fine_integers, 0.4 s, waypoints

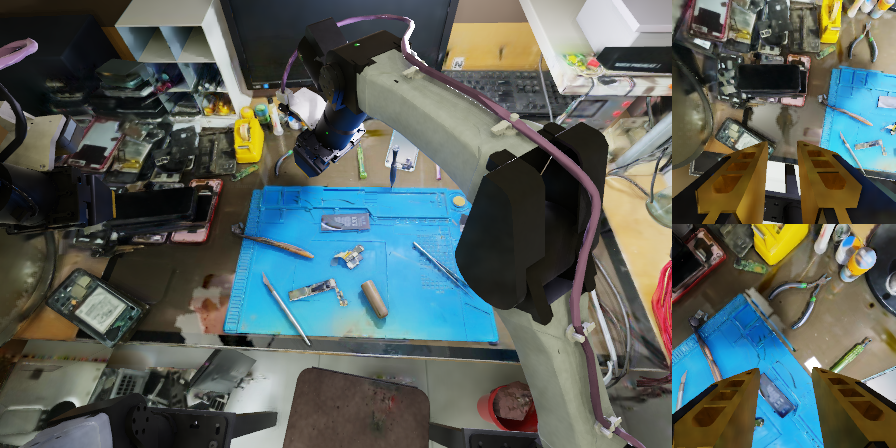R 450 65 107, 21 36 -91, 79 -61 -5, 47. L 264 340 214, 41 7 -91, 17 -99 0, 25. Camera 61 -6 552, 49 6 -87, 6 -100 -4
45014,6548,10653,-25739,-12520,-5173,4673,26373,33995,21377,-30225,-2573,-6575,2474

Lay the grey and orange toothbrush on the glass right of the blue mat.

34713,10759,9301,-23831,-18566,-2433,4708,26385,33990,21407,-30224,-2570,-6579,2542
